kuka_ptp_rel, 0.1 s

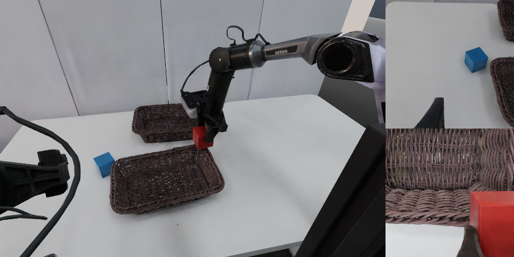R joints 33 121 -97 7 64 -66, 363 -36 129, 0 19 -98, 99 12 3, 49. L joints 4 1 -29 -3 61 1, 116 303 296, 88 2 -48, 4 -100 2, 99. Camera -146 114 517, 80 -18 -58, -21 -98 0

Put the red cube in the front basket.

R: PTP_REL {A1 1.82, A2 0.27, A3 -0.06, A4 -0.15, A5 -0.14, A6 2.75}
R: GRIP(5.8)
